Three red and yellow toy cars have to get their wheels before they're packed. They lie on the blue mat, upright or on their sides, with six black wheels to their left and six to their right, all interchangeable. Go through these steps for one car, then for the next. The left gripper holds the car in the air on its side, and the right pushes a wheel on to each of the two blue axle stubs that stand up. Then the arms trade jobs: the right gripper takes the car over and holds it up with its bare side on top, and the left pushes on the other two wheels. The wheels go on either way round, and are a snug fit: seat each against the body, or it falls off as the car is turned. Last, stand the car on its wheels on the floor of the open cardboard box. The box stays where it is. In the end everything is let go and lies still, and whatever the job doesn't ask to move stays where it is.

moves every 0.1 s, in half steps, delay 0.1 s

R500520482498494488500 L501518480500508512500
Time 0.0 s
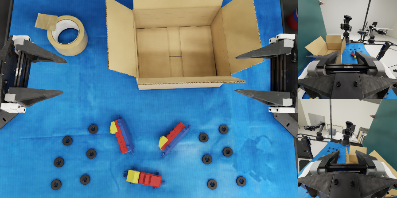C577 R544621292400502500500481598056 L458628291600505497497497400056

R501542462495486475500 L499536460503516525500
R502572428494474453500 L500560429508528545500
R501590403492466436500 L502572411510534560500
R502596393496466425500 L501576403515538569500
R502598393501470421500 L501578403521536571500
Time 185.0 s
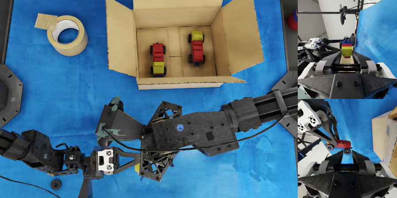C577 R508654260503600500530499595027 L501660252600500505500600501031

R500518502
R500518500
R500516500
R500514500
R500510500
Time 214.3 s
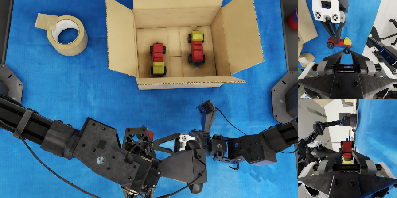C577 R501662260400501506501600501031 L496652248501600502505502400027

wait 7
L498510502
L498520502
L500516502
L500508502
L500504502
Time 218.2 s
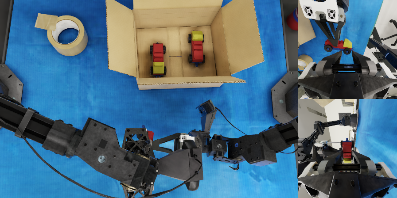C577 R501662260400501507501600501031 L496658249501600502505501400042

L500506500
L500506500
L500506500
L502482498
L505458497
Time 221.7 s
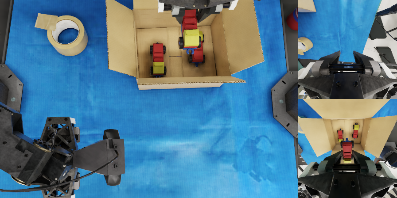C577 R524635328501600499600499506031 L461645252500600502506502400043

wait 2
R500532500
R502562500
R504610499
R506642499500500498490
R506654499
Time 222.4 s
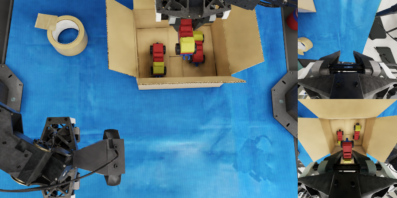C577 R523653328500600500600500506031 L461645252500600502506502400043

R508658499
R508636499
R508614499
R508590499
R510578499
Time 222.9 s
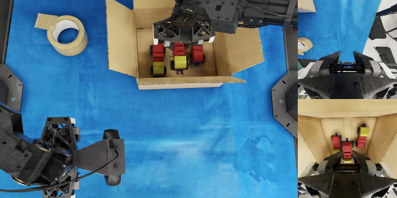C577 R523678328500600500600500506031 L461645252500600502506502400043

R510566499
R510556499
R512538500
R512520498
R512512498
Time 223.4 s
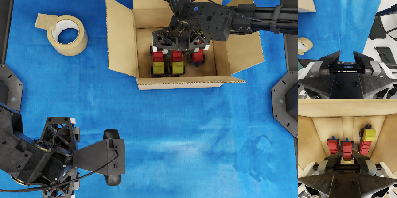C577 R523686328500600500600500506031 L461645252500600502506502400043

R510508499
R510508497
R510508497
R508506499
R504502499
hold
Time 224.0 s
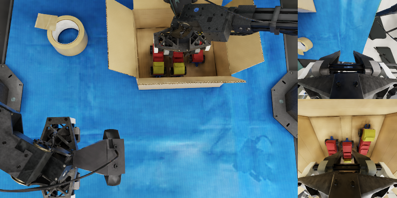C577 R524687328501600500600499506031 L461645252500600502506502400043

hold
hold
hold
R500500498500500500514
R500500500500500502509
R500500500500500500505
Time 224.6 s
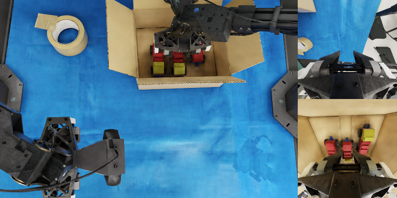C577 R524687328501600500600499506041 L461645252500600502506502400043

hold
hold
hold
hold
R498472500
R498448500
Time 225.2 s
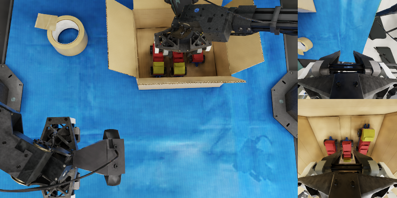C577 R525686328503600499600497506039 L461645252501600502506502400043

R494410501
R492384503
R492356503
R492338501
R492330501
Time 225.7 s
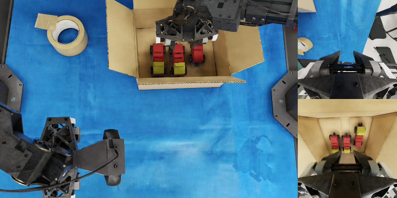C577 R525664328503600499600497506039 L461645252501600502506502400043

R496330499
R496348499
R496364499
R496400499
R498428498
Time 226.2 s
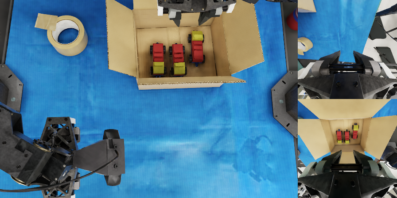C577 R524634329502600499600498505039 L461645252501600502506502400043

R496462499
R494484499
R494496499
R494498499
R494496499
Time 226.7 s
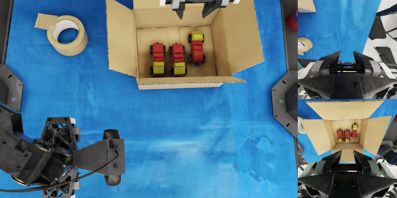C577 R524630328502600500600498505039 L461645252501600502506502400043

R494498499
R496498497
hold
hold
hold
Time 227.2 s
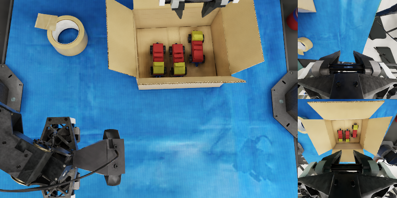C577 R524630329501600500600499506039 L461645252501600502506502400043

hold
hold
hold
hold
hold
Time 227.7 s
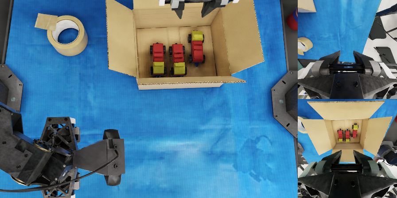C577 R524630329501600500600499506039 L461645252501600502506502400043

hold
hold
hold
hold
hold
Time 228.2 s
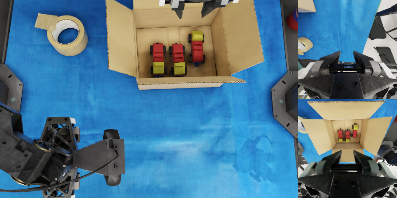C577 R524630329501600500600499506039 L461645252501600502506502400043

done
